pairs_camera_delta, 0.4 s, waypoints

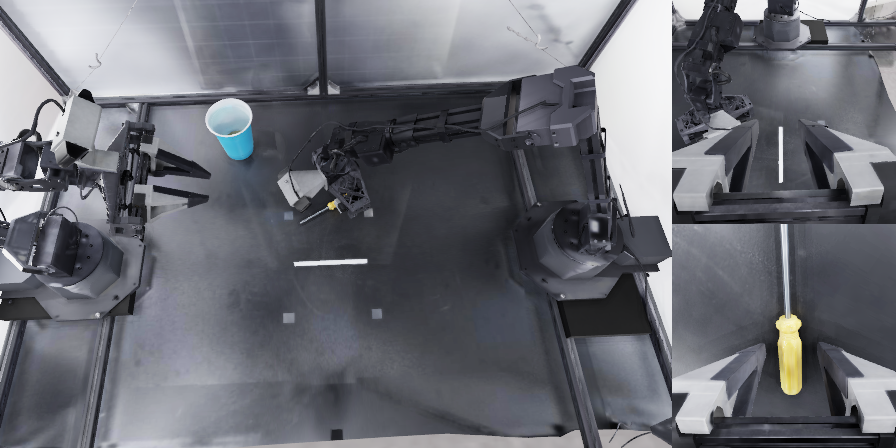R 7 -53 934, 0 41 91, -52 -78 35, 40. L -183 -52 595, 94 9 34, 6 91 -41, 30. Camera 847, 0 -41 -91

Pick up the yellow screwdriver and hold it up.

R: position x=+1 y=+0 z=+1 rotation rx=+0.0 ry=+0.2 rz=-0.1 grip=-40 | L: position x=+0 y=+1 z=+1 rotation rx=-0.2 ry=+0.6 rz=+0.1 grip=-1
